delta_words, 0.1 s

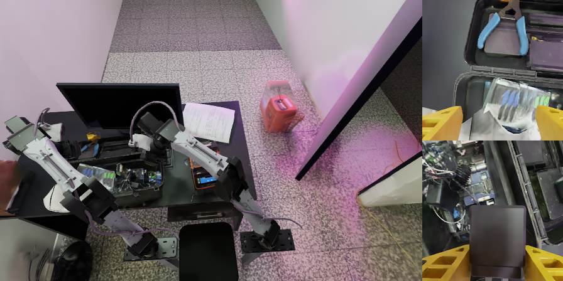R -250 781 451, -49 87 10, 11 -5 99, 37. L -546 713 422, -16 91 38, 95 5 30, 59. Camera 973, -1 83 56, 100 1 0

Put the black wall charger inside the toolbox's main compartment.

R left 38 down 45 near 7 tipaway 1 cw 4 close 37 L right 0 open 1
